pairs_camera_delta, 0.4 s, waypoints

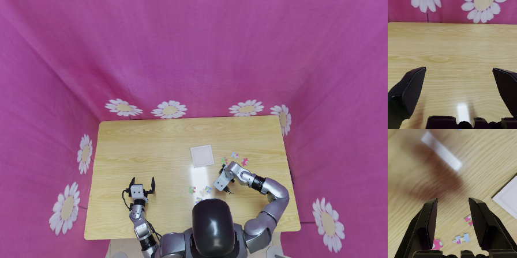R 150 227 1099, -10 35 93, -73 -66 17, 36. L -231 233 1046, 1 -75 66, 100 -1 -3, 82. Camera 1151, -1 -39 -92

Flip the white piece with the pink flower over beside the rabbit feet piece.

R: position x=-72 y=+53 z=-10 rotation rx=-23.2 ry=-16.0 rz=+14.2 grip=-1 | L: position x=+0 y=+0 z=+0
